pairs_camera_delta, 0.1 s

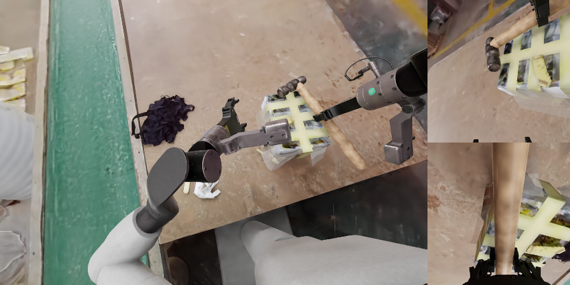R 307 -77 499, -9 12 99, -89 44 -13, 24. L 74 -82 523, 44 -49 75, 36 86 36, 69. Camera 778, -5 -34 -94

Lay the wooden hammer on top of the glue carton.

R: position x=-14 y=+22 z=-2 rotation rx=-0.3 ry=+0.4 rz=-2.4 grip=-24 | L: position x=+0 y=+0 z=+0 rotation rx=+0.0 ry=-0.1 rz=-0.1 grip=+1
